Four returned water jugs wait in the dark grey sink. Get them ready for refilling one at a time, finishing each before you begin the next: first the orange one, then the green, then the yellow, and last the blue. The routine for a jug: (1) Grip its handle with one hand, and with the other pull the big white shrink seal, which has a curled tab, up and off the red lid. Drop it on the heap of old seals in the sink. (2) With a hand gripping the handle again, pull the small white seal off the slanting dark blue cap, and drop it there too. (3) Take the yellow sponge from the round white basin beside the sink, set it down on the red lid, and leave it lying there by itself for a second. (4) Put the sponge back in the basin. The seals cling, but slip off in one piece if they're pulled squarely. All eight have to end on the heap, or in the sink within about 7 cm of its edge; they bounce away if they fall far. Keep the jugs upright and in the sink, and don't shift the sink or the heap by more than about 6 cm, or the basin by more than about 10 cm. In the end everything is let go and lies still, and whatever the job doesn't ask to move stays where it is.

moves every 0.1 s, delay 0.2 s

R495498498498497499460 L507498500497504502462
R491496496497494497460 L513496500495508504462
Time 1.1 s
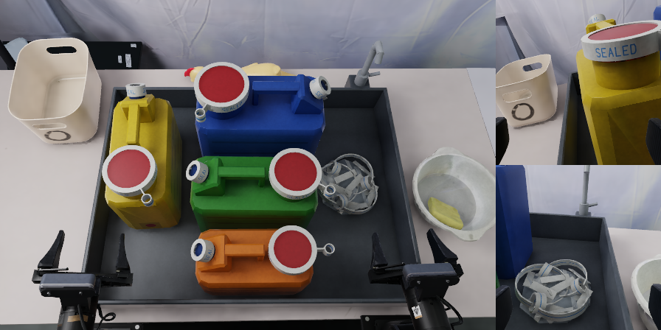C565 R577686299497521598600494504100 L429680299498509600597523500100

R485492493494490496475 L522493499491514507477
R481488491494488495495 L527492499489517509500
R478486491492487494500 L530492498487518510500
R477488492491486493500 L530493497487519511500
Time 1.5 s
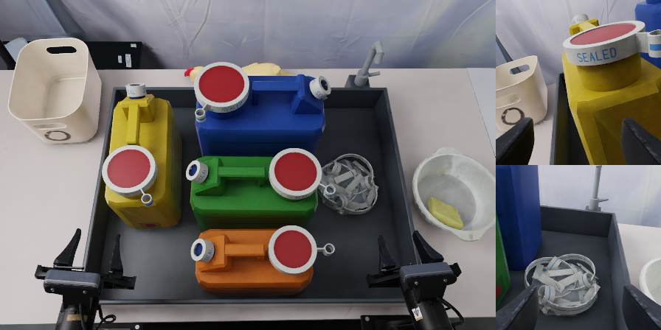C565 R574685297491526596599492511061 L433679298508514599595528489063

R476488493490485493500 L531493496487519511500
R477488493490485493500 L532493495486519510500
R477488493490485493500 L533493495486519510500
R477488493490485493500 L534494494487519510500
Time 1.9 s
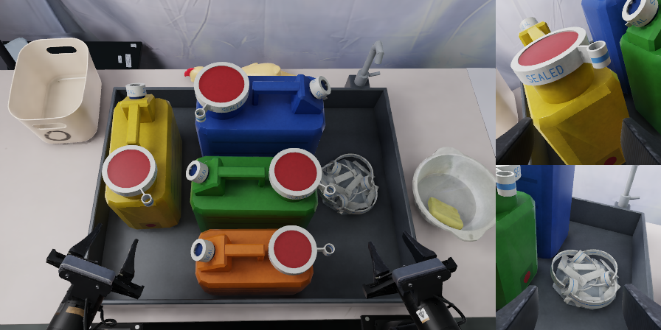C565 R567681294479535591595487527061 L443676297526529592586536465063

R476489493489484493500 L535494493487519511500
R476489493489484494500 L535494492487518511500
R476489494489483494500 L536493492487518512500
R476489494489484494500 L536493491487518512500
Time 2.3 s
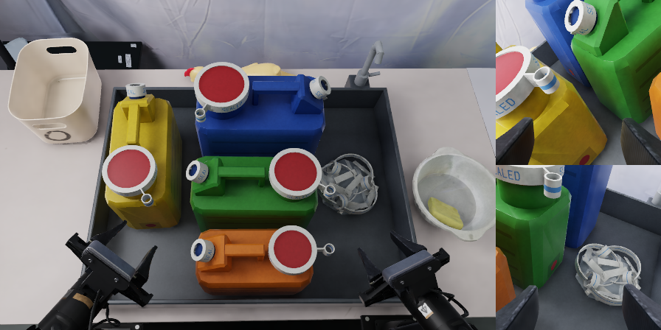C565 R560677292467547582588484544061 L454673295540545580571539442063

R476489495489483494500 L536493491487518512500
R476490496489483494500 L536493490488518512500
R476491498489482494500 L539494488488519512500
R476493499489481495500 L540494488488519512500
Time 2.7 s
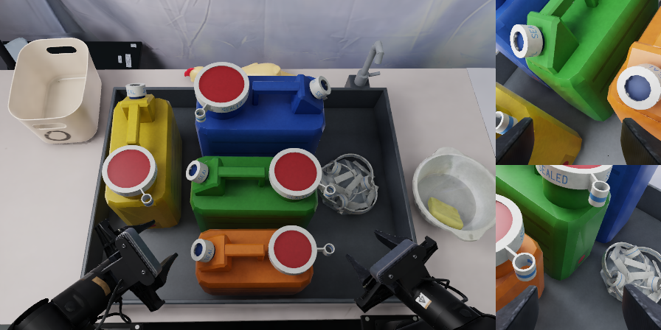C565 R553674290458558570579485559061 L463670293547559566555538426063

R477494500489481496500 L541496489488518513500
R477494500490481496500 L542499490488518513500
R484495500493487497500 L529501493491513509500
R487496501494489498500 L526503494492511508500
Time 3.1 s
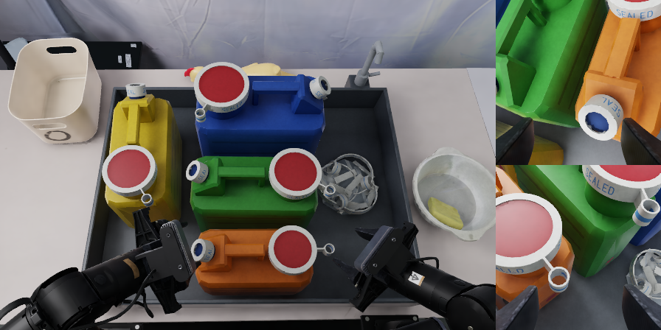C565 R545672290449569551563489577061 L478667290550574545530534411063

R488498501494489498500 L525505495493510508500
R488498500495489498500 L526504495493510507500
R490498500496491499500 L520504496494508506500
R492499500497493500500 L517504496495506505500
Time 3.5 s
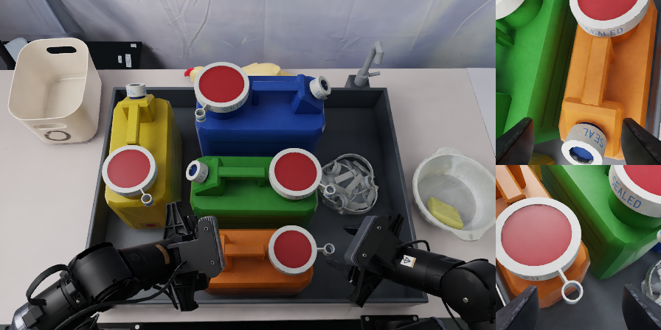C565 R541671290446574541554493584061 L485667289548581534517530406063

R493500500497494500500 L515504497496505504500
R494500500497494500500 L513504497496505504500
R495500501497495500500 L512504497496504503500
R495500501497495500500 L511504497496504503500
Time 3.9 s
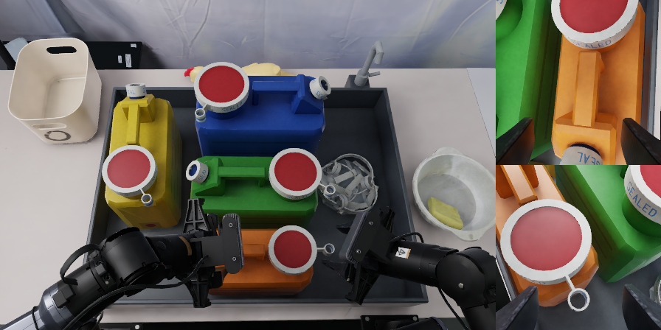C565 R539671290444576533546496589061 L491669289544586526508525404063

R496500501498496500500 L512504497497504503500
R496500502498497500500 L512504497497504503500
R497500501 L509503497497503502500
R498499501 L505503497498502502500
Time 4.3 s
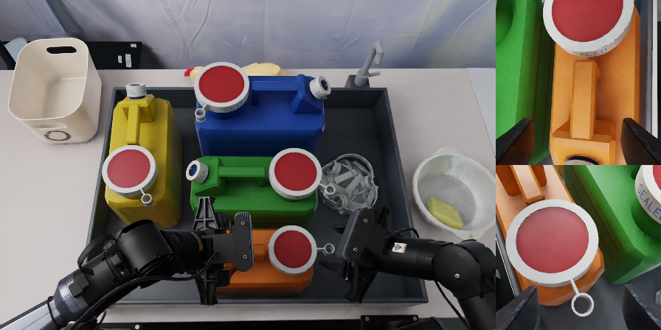C565 R538672290443577529542497591061 L494670289542588522504523403063

R498499501 L503502497
R498498501 L503502497
R498498500 L503502498
R499499500 L502502498
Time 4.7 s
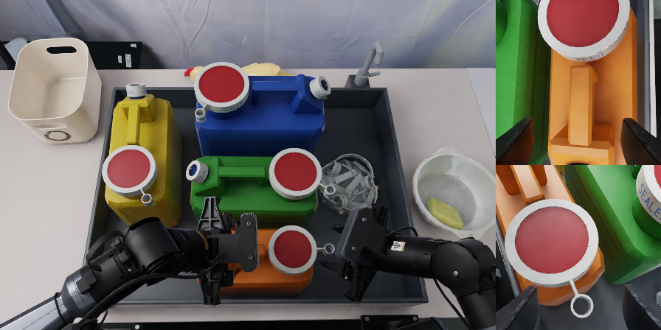C565 R538672290443577528542498591061 L495671289542588521502523403063

L502501498
hold
hold
hold
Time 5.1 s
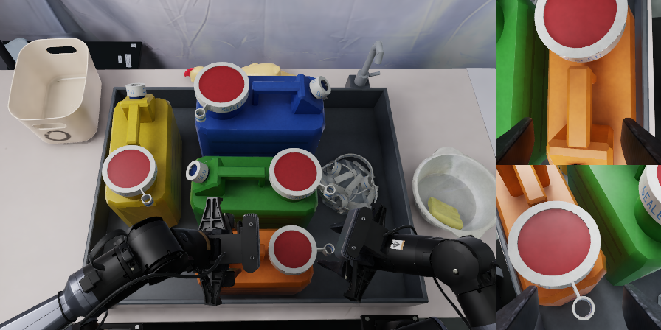C565 R537672290442577527540498591061 L496671288541589520501522402063

hold
R500506501 L503507501
R500512501 L507514503
R500517501499500499500 L510520504
R501519502 L511521505
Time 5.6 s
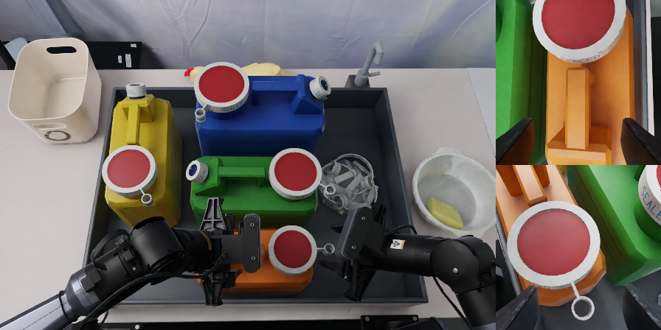C565 R537672290442577527540499592061 L496672288541589520500521402063

R501517503 L510519505
R500512503 L507513504
R500510503 L506510503
R500509502 L506509502500500498500
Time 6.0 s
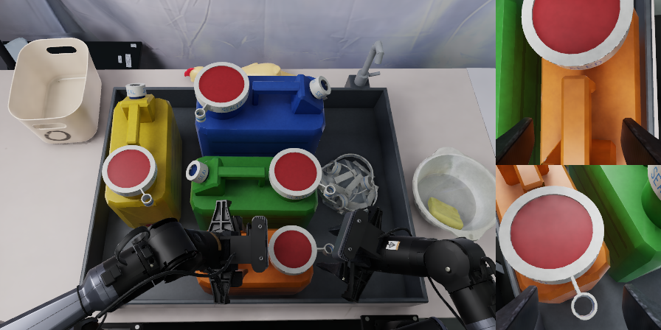C565 R537677290443578525540500592061 L499678289540590519500521402063

R500509502 L505510503
R500510502 L505510503
R500509502 L505510504
R500510502 L505510504
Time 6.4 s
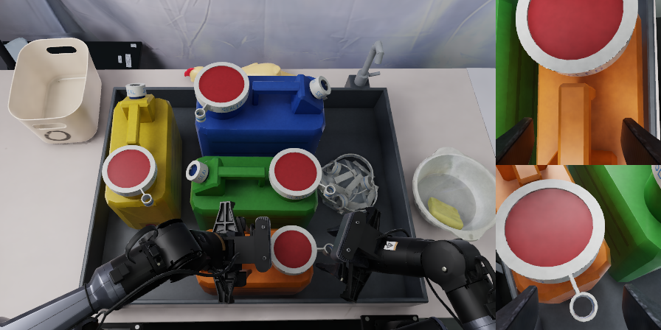C565 R537679290443578525540499592061 L500680290541589519500520402063

R500508502 L503507503
R500505502 L502505502
R500503501 L501503501
R501503501 L501502501
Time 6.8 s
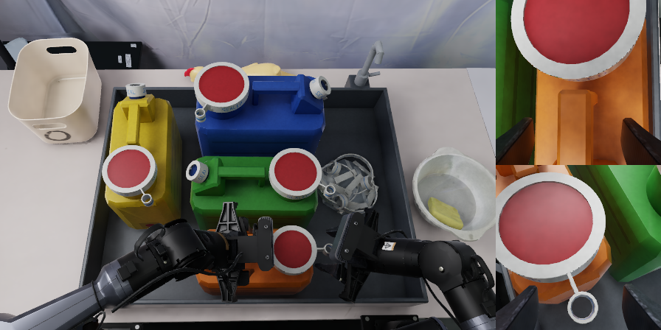C565 R537681291443578525540499592061 L502683290541589519500520402063

R501503501 L501502501
R500503501 L500502501
R500502501
hold
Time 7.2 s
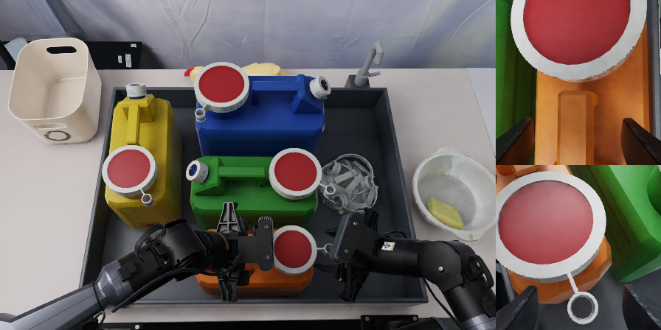C565 R537682291443578525540499592061 L502683290541589519500520402063

hold
hold
hold
R500500500499500500460 L500499500500500500460
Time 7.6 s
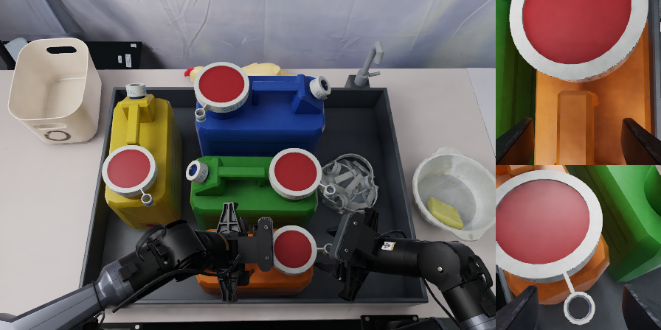C565 R538682291443578526540499591061 L502683291542589519500521402063

R500500500499500500460 L500499500500500500460
R500500500499500500460 L500499500500500500460
R500500500499500500474 L500500500500500500472
R500500499499500500483 L500500500500500500477
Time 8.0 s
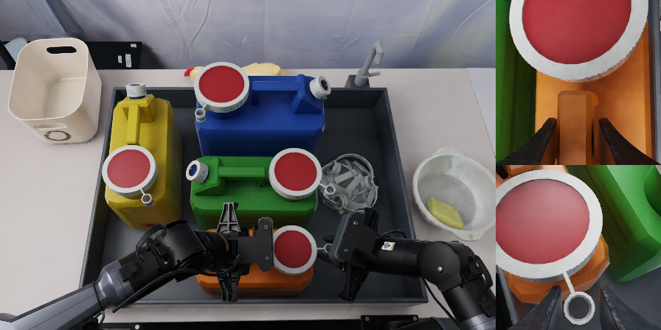C565 R538682291443578526540499591022 L502683291542589519500521402027

R500500499499500500483 L500500500500500500477
R500500499500500500483 L500500500500500500477
R500494499
R500487500
R500482500
R500477500
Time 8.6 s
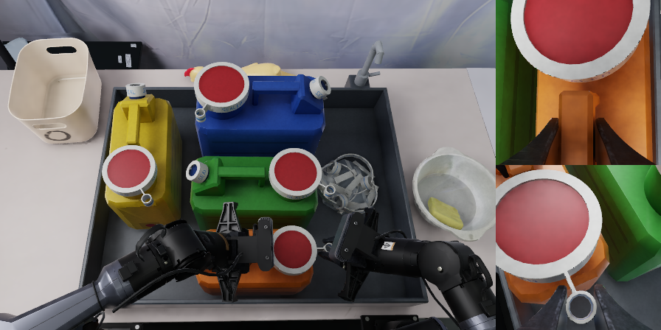C565 R538682291443578526541499591018 L502683291542589519500521402024

R503475501503502500490
R506475501504504500490
R519479502507509497490
R529480503510514496490
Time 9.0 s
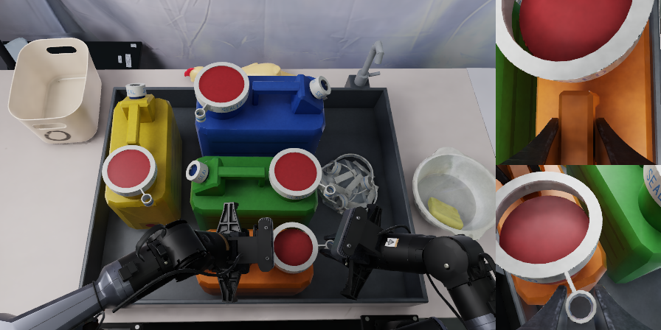C565 R537676291443578526541500591018 L502683290542589519500521402024

R537483503512518494490
R541487503513520493490
R544493501512520492490
R546498500511520492490
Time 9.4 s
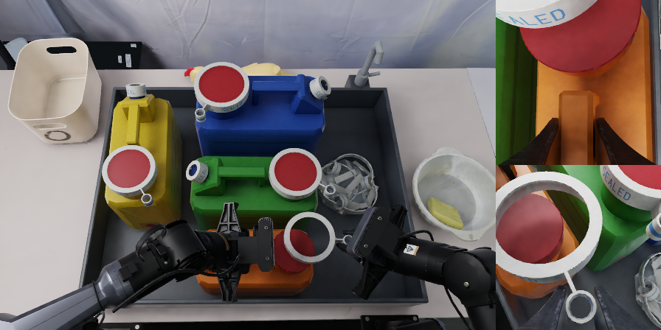C565 R546671293451577541554490583018 L502683290542589519500521402024

R542510500507517491490
R538521500503514491490
R531529504499509492490
R527531509498507493490
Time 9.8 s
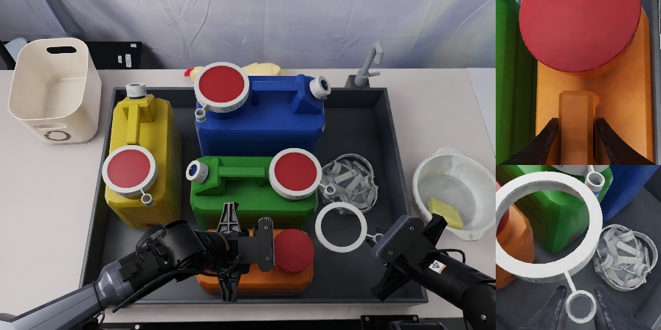C565 R559671293468575557570478568018 L502683290542589519500521402024

R522530516499505495490
R520530522499504498490
R518529526499503499490
R516528527500503500490
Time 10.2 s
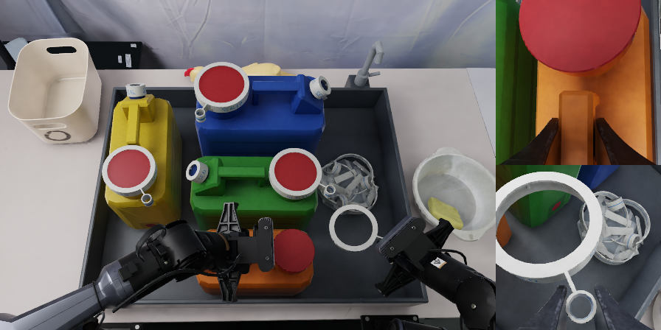C565 R566680295476579556573477564018 L502683290542589519500521402024

R515528528500503500490
R516528528499503500490
R516529528499503500490
R515529528499503500490
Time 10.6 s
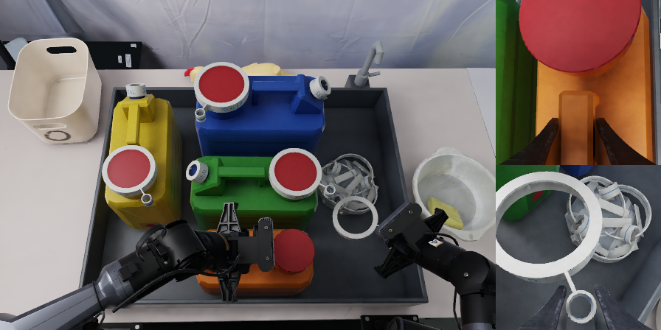C565 R571692303477582553576480562018 L502683290542589519500521402024

R515530528499503500490
R514529527499503500490
R511520518
R510518515500502499490
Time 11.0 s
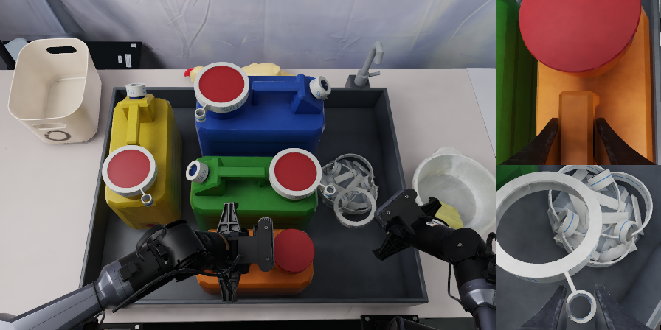C565 R575702312477584550577485562018 L502683290542589519500521402024

R509517513499502499490
R509517513
R508512511
R507509510501502498490
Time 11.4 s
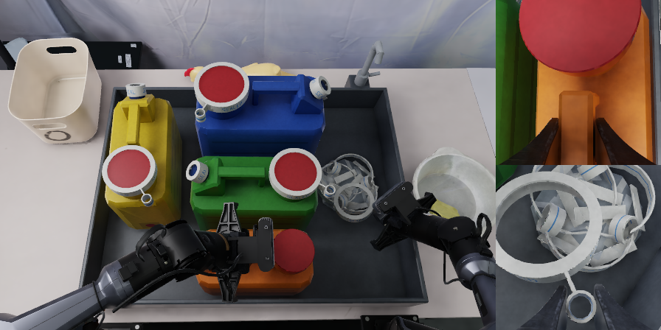C565 R577709317477585548579488560018 L502683290542589519500521402024

R506508509
R506507508
R505506507
R505506506501500499490
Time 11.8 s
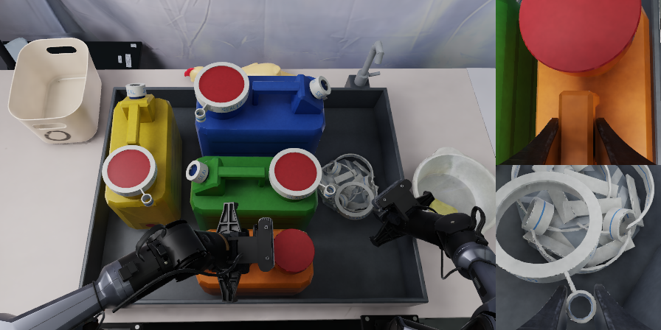C565 R579713320478585547580488559018 L502683290542589519500521402024

R504506506
R504505506
R504502505
R505500504
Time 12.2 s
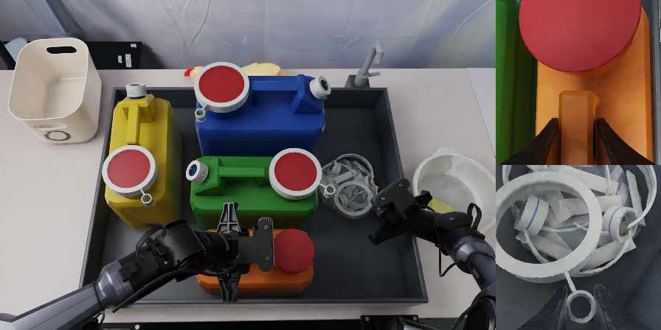C565 R579716321477585547580489559018 L502683290542589519500521402024

R505499503
R505499502
R505498502
R505498502
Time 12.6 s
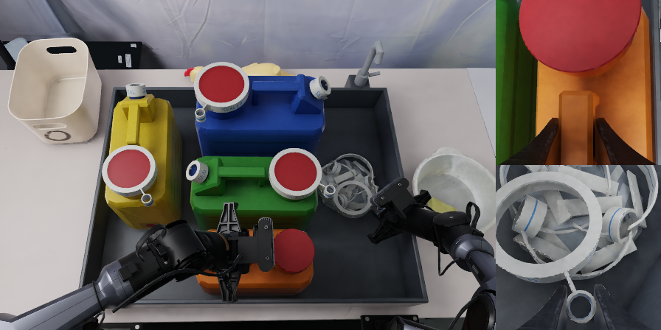C565 R579717321477585547580489559018 L502683290542589519500521402024

R504498502
R504499502
R504499501
R503499501
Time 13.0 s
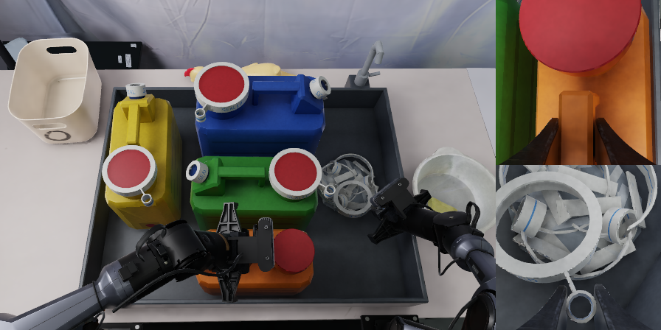C565 R579717322477585547580489559018 L502683290542589519500521402024

R502499501
hold
hold
hold
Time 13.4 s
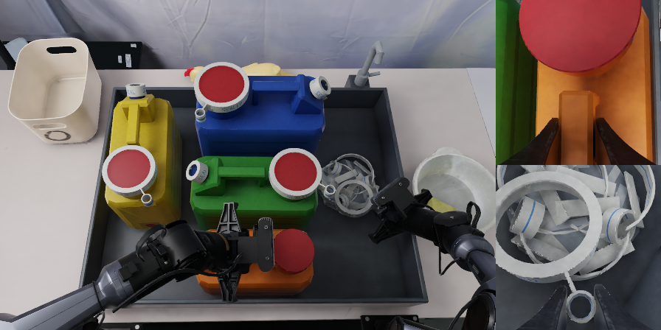C565 R580717322478585548580488559018 L502683290542589519500521402024

hold
hold
R500500499499500500540 L500500500500500500540
R500500499499500500540 L500500500500500500540
R499499500499500500536 L500500500500500500540
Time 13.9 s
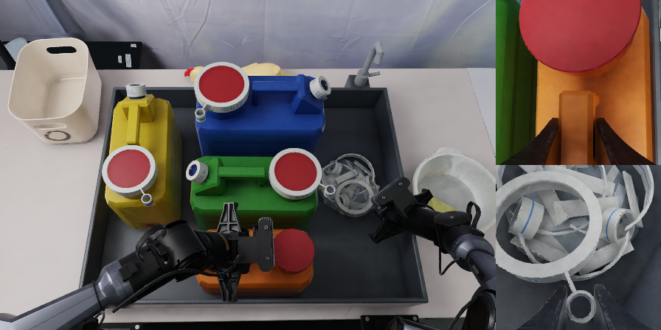C565 R580717322479585548580487559022 L502683290542589519500521402028

R500500500500500500516 L500500500500500500524
R504501501 L500500500500500500509
R505501501
R504501501
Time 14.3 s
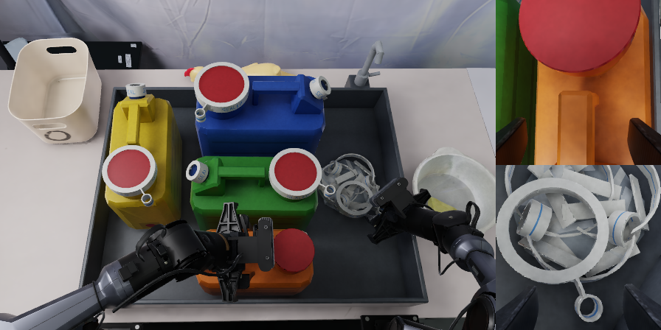C565 R578716322477585547579488560061 L502683290542589519500521402074

R504501501
R504501501
R504496500 L497493499
R505491500 L494487497
R504486499 L492482495
R500483497 L491478494
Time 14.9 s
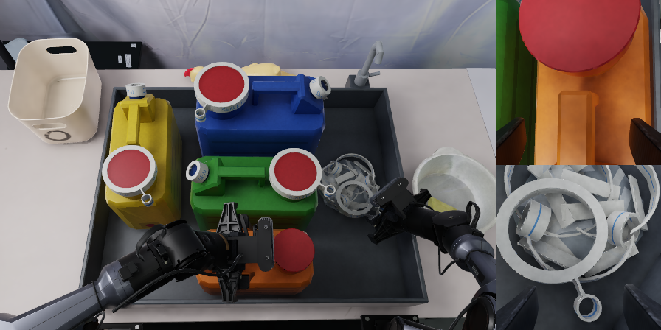C565 R579716322478585547579487560062 L502683290541589519500520402075

R488476493501496502500 L492481492501503500500
R476469490503492504500 L493485490502505500500
R473474489502491506500 L494489492502505500500
R468475487501489506500 L493490492503507500500
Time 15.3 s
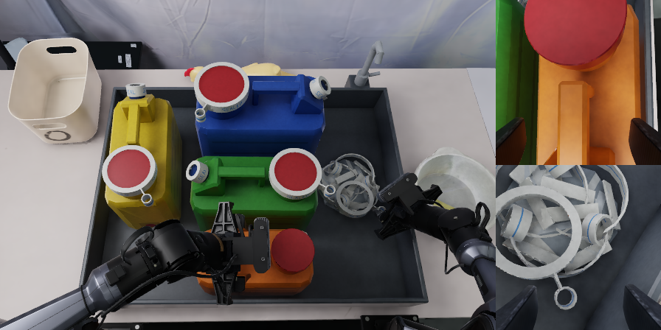C565 R582709323483584551580482557062 L500679289541589518500520402075

R463473486502487506500 L492491492504509500500
R461471486502486505500 L491492492504509500500
R460470485502486505500 L489494492504510501500
R459470484502486505500 L487495492504510501500
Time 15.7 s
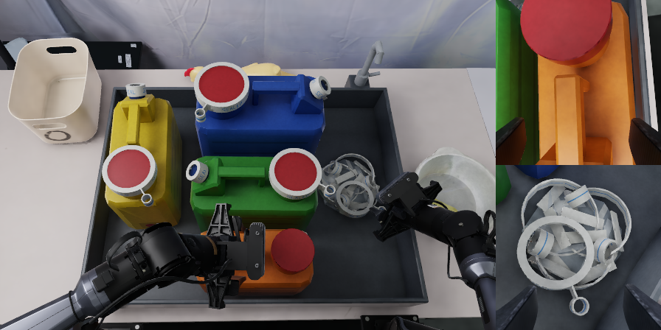C565 R576700321476580555577481561062 L498676287543588519494524403075

R461472483502486505500 L487496493504510501500
R461471482502485505500 L486495494504510501500
R461471481501485505500 L486495495505510501500
R461472481501485505500 L486495495505509501500
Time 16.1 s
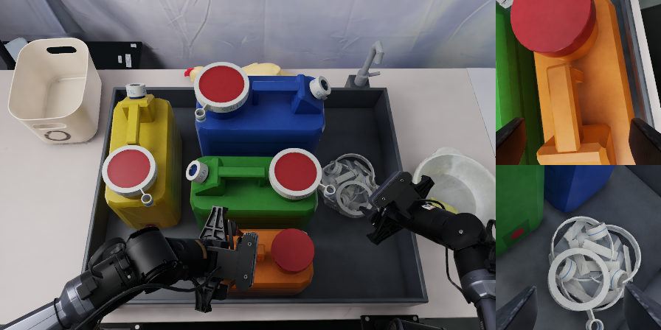C565 R568690319469576557572479567062 L495675286544588519485528405075

R462471481501485504500 L486496495505510501500
R462470480501485504500 L486496495505510501500
R464472480501485504500 L486496495505510501500
R463474479500484503500 L486495495506510502500
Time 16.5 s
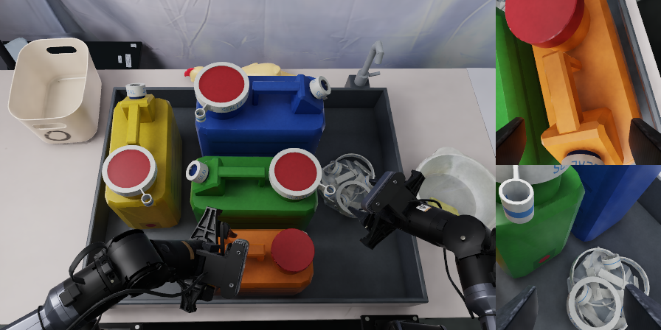C565 R557679316459571557563478574062 L491673286545587521474535410075

R461475477499483503500 L485496496507510502500
R466480479498486503500 L487497496506509502500
R465485477497485502500 L486497497507510502500
R461488475496483502500 L484496498508511502500
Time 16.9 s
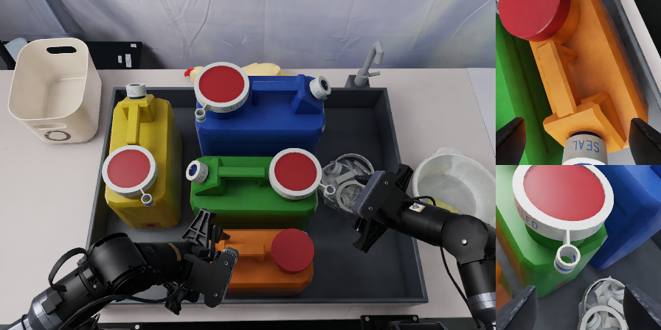C565 R547669313449567554554476581062 L487672285546586522464541416075

R456495472494480501500 L483496498509512503500
R454502471492479501500 L483496497510512503500
R455510471489479500500 L485497497509512503500
R456515470487480499500 L485497497509511503500
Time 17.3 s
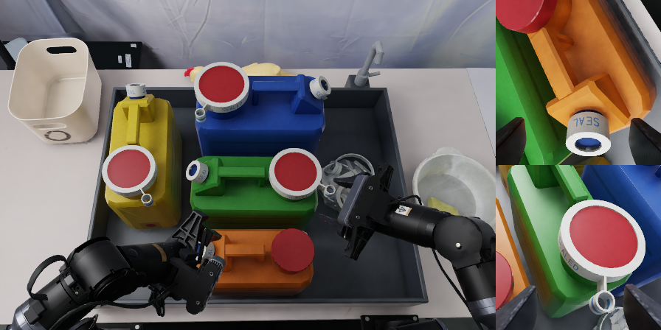C565 R536663308440565546542476588062 L482671286546585526454548425075

R456515468486480499500 L486498498509511503500
R458515467486481498500 L487498497508511503500
R470510473489485498500 L492499497505508502500
R474509475490487498500 L494500496504507501500
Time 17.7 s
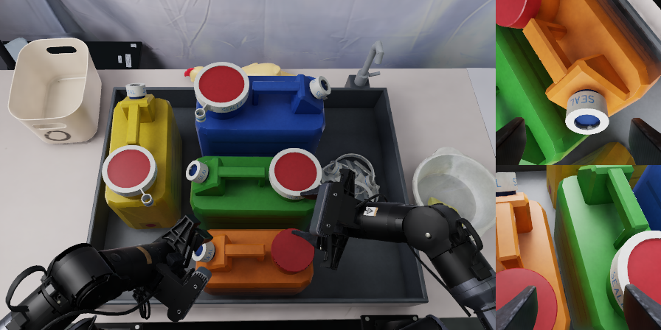C565 R523667302434570528524484596062 L478670287546583530445554437075

R476509475490487498500 L495501496504506501500
R476510475490487498500 L495501497504505501500
R480509477491489498500 L496499498503504500500
R483508479492491498500 L498499499503503500500
